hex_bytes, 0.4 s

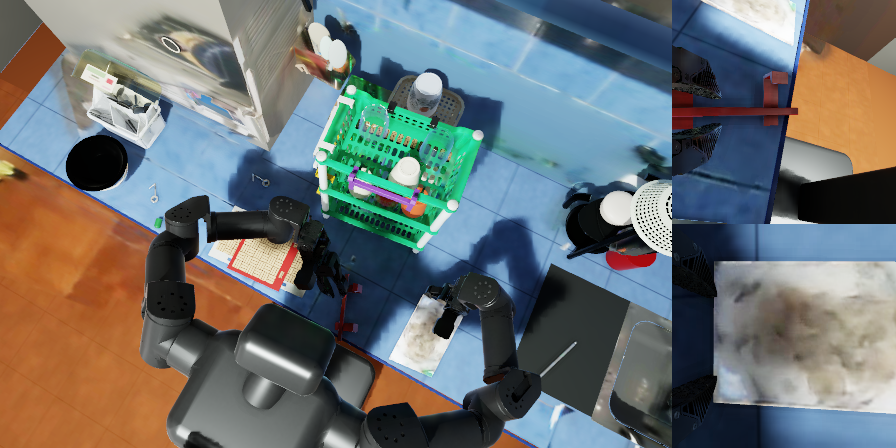R 341 1438 142, 0 100 0, -87 0 48, 78. L 6 1371 158, 29 79 -55, -90 42 11, 27. Camera 1435, 0 96 27, 100 0 0

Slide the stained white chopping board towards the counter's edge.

9A27FF7FC8008008002DD800800800800800800B79
